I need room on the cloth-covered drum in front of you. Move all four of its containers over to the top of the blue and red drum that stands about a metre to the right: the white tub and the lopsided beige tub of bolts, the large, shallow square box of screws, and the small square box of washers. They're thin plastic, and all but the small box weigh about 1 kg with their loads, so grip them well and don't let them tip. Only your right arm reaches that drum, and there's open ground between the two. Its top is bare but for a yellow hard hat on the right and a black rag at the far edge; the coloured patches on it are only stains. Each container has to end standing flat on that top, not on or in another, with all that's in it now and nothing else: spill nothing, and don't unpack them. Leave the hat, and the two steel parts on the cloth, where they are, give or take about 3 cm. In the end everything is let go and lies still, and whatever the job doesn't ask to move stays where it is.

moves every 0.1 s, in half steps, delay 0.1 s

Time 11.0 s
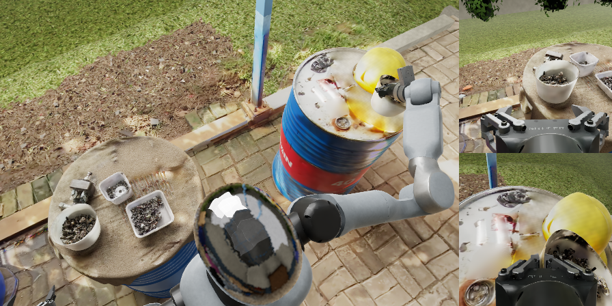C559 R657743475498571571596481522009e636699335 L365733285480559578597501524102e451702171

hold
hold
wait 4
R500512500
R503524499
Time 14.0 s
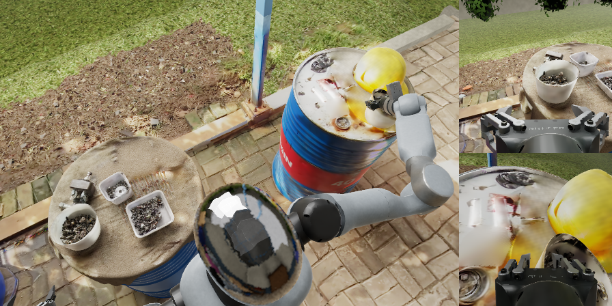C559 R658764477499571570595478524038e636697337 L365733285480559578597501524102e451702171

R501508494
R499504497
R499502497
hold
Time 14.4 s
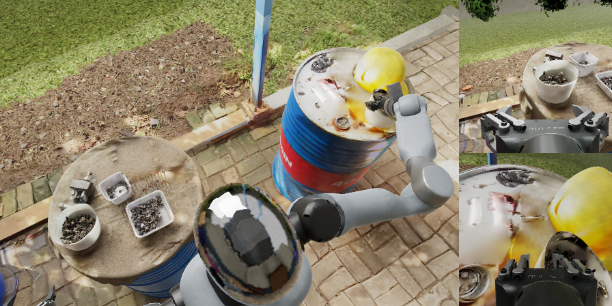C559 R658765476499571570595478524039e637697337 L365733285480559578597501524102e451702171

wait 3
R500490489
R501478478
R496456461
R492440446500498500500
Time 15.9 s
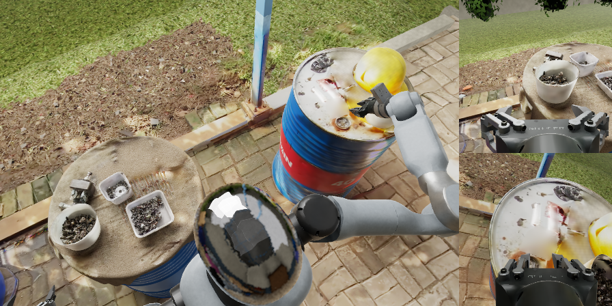C559 R627749455485578561577470557039e640687319 L365733285480559578597501524102e451702171

R353490471492452483500
R353488471493450481500
R353488471495450482500
R352490468497450483500e494514548
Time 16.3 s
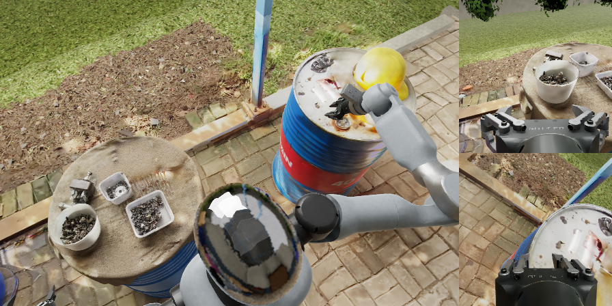C559 R598747449477583550548465580039e640682325 L365733285480559578597501524102e451702171

R352492463499450482500e491522553
R349488464500450485500
R353490462501450483500
R355490461504450482500
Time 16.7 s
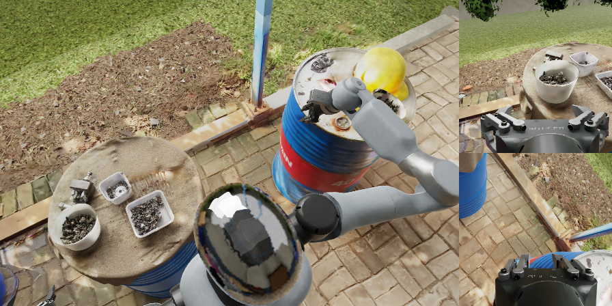C559 R570746441472588539513463592039e638683336 L365733285480559578597501524102e451702171

R355494456504450482500
R356494454504448482500e465508592
R357496453506448483500e456506597
R355492452507448485500
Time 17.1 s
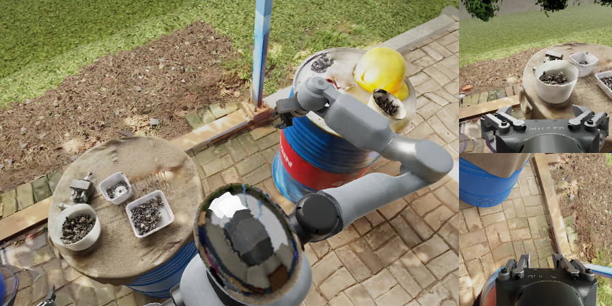C559 R542745433472591531476462589039e632683353 L365733285480559578597501524102e451702171

R358494449509448484500
R360496450509448484500
R360498445511446485500
R362498446513448486500
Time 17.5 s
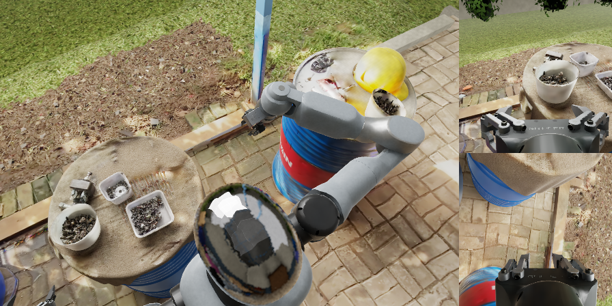C559 R513744423472592527441462571039e618681374 L365733285480559578597501524102e451702171

R363498440513448486500
R364498441514446484500e381460584
R366500441516446485500e373450572
R366498446518446489500
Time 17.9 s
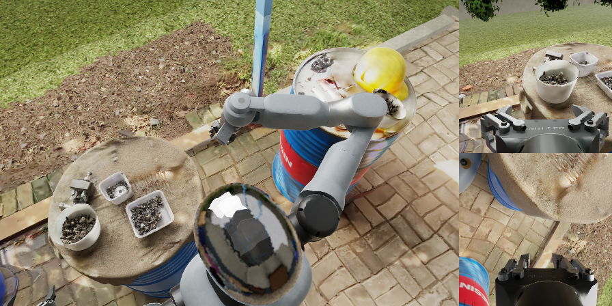C559 R486745411473593524416465541039e596677391 L365733285480559578597501524102e451702171

R365498445519446491500
R364500441519448491500
R365502439519448491500e357448521
R366502437519446491500e356444507
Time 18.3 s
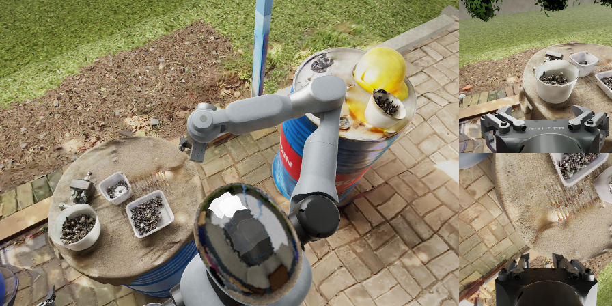C559 R459745399470592526405469501039e568669401 L365733285480559578597501524102e451702171

R369500440521446492500
R368502438521448497500
R368508438519452498500
R370514439517456497500e370482467
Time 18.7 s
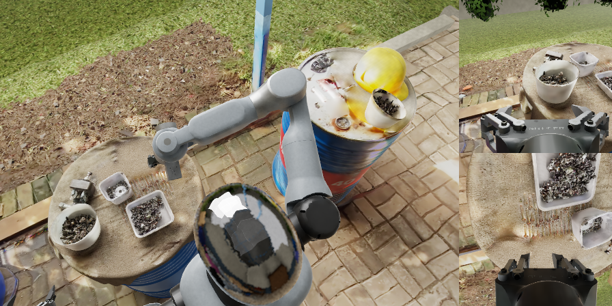C559 R433746386465590527411477461039e541662400 L365733285480559578597501524102e451702171

R387524458511470496500e389496469
R405528477507484499500
R432528491504494502500
R453524492
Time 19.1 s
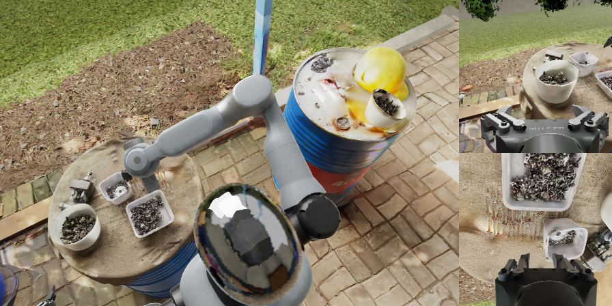C559 R412750379462589527419483444039e521662395 L365733285480559578597501524102e451702171

R475512497
R488504497e494514499
R496500498e501510503
hold
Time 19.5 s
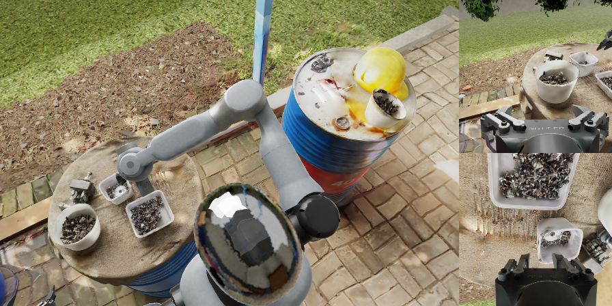C559 R408753378462588527420482443039e516665394 L365733285480559578597501524102e451702171

hold
hold
hold
R492514503498498499489
R488528508498498499489
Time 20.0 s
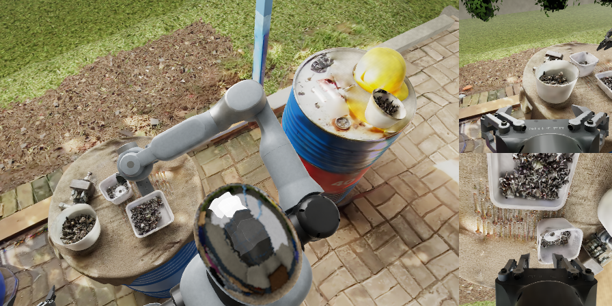C559 R408753378462589527420482443038e516666394 L365733285480559578597501524102e451702171

R476552513498500499492
R470568517
R472566518e479556497
R477558518e484552497
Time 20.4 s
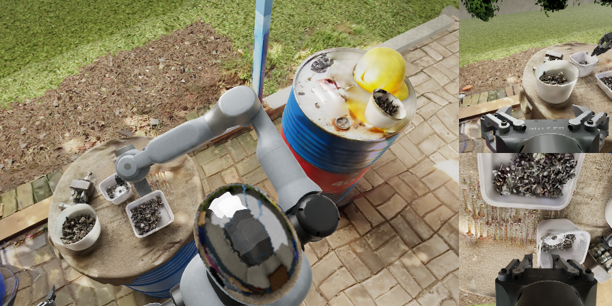C559 R403763381462589526420483442028e513671393 L365733285480559578597501524102e451702171

R482544510
R483532508
R489518504
R496508500
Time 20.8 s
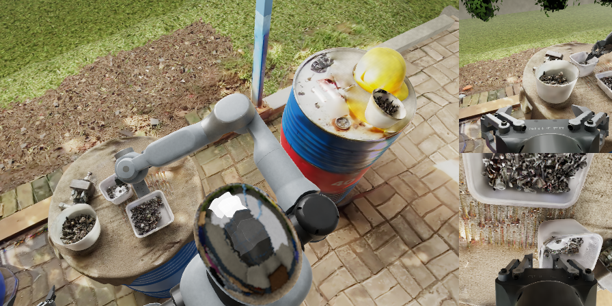C559 R400771383463589526420483443028e510678392 L365733285480559578597501524102e451702171

hold
hold
hold
hold
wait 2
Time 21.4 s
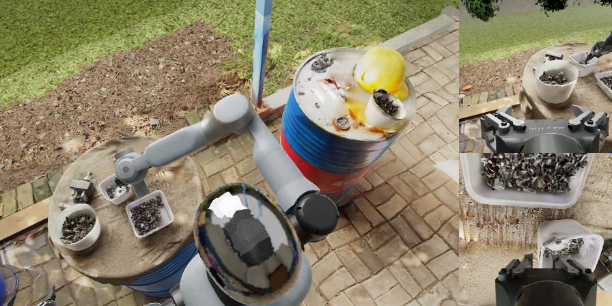C559 R400771383462589526420483443028e510678392 L365733285480559578597501524102e451702171

hold
R500500500499502502471
R500500500499502502471
R500500500500500500482
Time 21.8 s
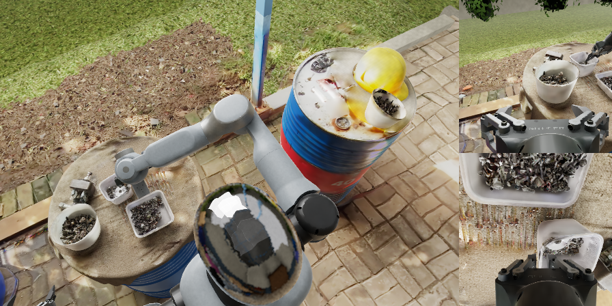C559 R400771383462589526420482443011e510678392 L365733285480559578597501524102e451702171

R500498500500500500495
R500498500500500500495
R500500500500500500495
R500490500
R500480500
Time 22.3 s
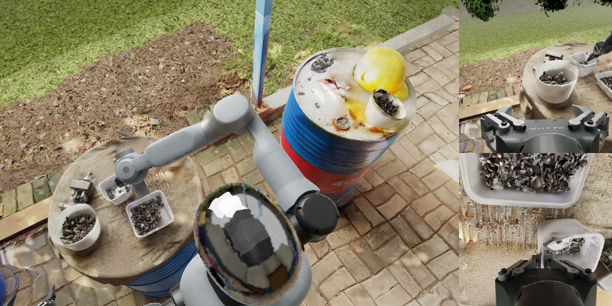C559 R400772383462589526420482443005e510678392 L365733285480559578597501524102e451702171

R499460502
R498446504
R498452505
R498462504
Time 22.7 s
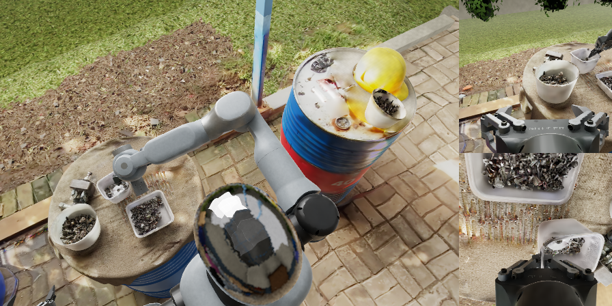C559 R400765383462589525420482443005e511675392 L365733285480559578597501524102e451702171

R500480504
R498488504
R500494504
R500494504
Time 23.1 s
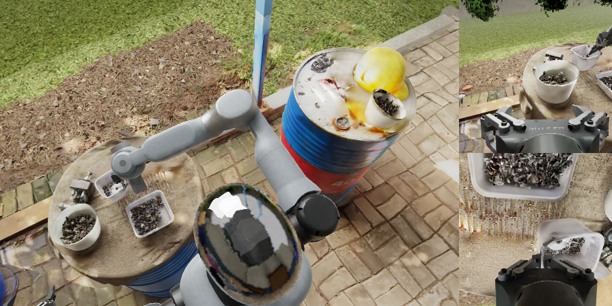C559 R400762383462589525420482443005e511673392 L365733285480559578597501524102e451702171

R500494504
R499496502
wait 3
R510488507
R519476511
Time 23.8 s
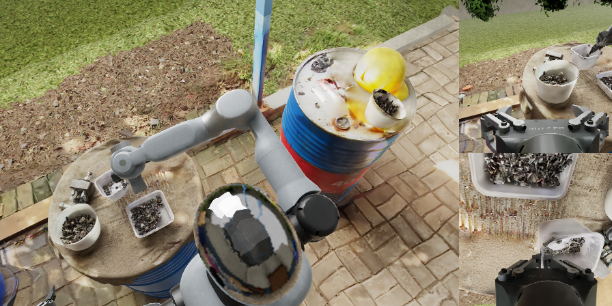C559 R400761383462589526420482443005e512673393 L365733285480559578597501524102e451702171

R547464523497504501495
R567460531497508503495
R597468548497516503495
R614476554497520501495e609492532
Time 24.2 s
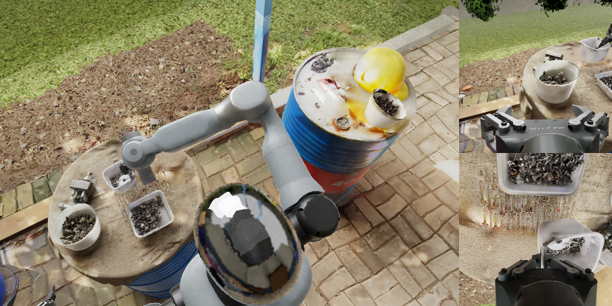C559 R411755389462589526417480448005e523670397 L365733285480559578597501524102e451702171

R627490558500524500495
R626496557500524500495
R630500557498524499495
R631500560500526500495
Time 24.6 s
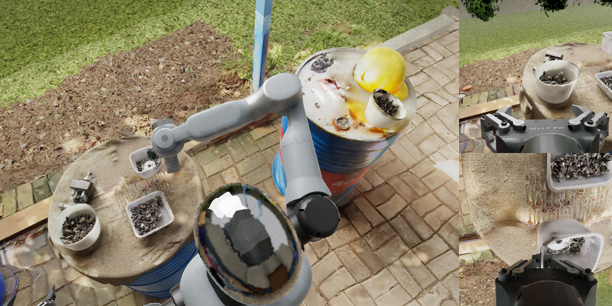C559 R436752402467589532409479463005e545668402 L365733285480559578597501524102e451702171

R632500558500528500495e611480493
R632502558501526498495e610480484
R628500561500526500495
R627502558500528500495
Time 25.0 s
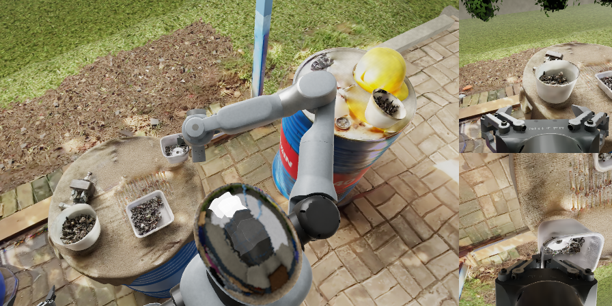C559 R463752414474589538404480482005e569666400 L365733285480559578597501524102e451702171

R632502558500528500495
R630502557500526500495
R632502558500528500495e602504454
R632504558498528499495e596506449
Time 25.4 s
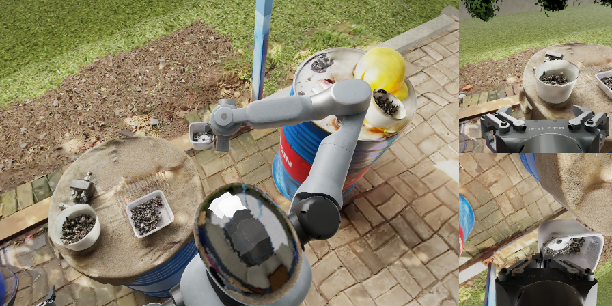C559 R489752427482589542402480501005e591668393 L365733285480559578597501524102e451702171

R630504557500526500495
R631504560500528500495
R633504556498528499495
R633504560500528500495
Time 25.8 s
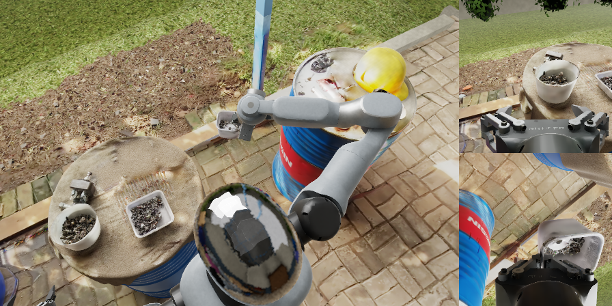C559 R516752438491589545404480520005e608672382 L365733285480559578597501524102e451702171

R635504561500530500495
R635506557500530500495
R634506559500528500495
R635508557500528500495
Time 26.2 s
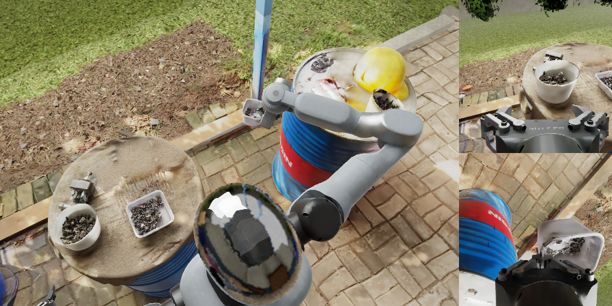C559 R542752450499589546410480538005e620678372 L365733285480559578597501524102e451702171

R636506558500528500495
R637508556500528500495
R638506558500530500495
R636506559500530500495
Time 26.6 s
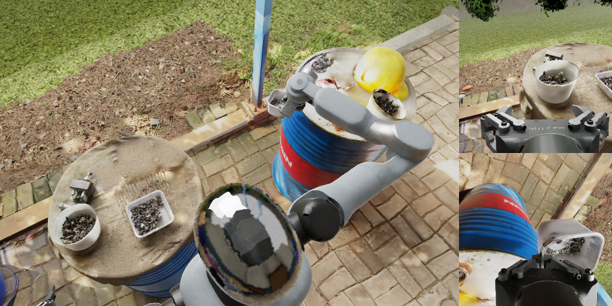C559 R570754461509589545419480555005e626682364 L365733285480559578597501524102e451702171

R634504559502528501495
R634504559502526501495
R636506558499528502495
R636508558500528500495
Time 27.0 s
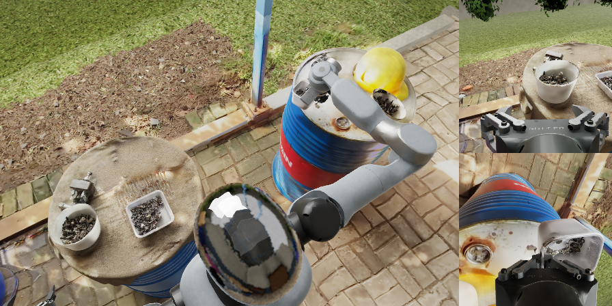C559 R597755472517589542431480570005e627683362 L365733285480559578597501524102e451702171

R635510557500528500495
R638512554500528500495
R640510555501528498495
R641512553501528498495
